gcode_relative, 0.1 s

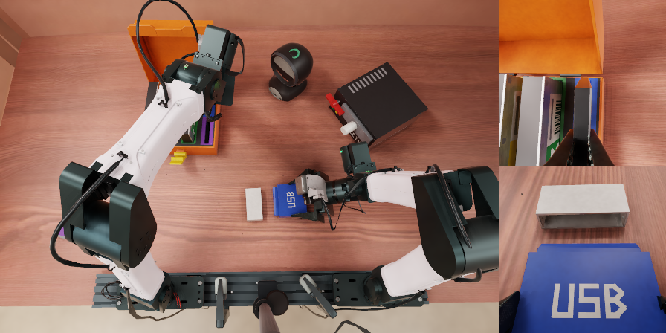R 216 -76 24, -3 84 -54, 100 3 -2, 82. L 459 128 167, 54 13 -84, -4 -98 -17, 9. Camera 58 28 787, 31 1 -95, -1 -100 -2

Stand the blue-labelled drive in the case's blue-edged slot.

T1 G91 G1 X0.0 Y0.0 Z0.0 A0.0 B0.0 C0.0 S40.7
T2 G91 G1 X0.3 Y0.1 Z-2.1 A0.3 B0.2 C0.0 S0.0
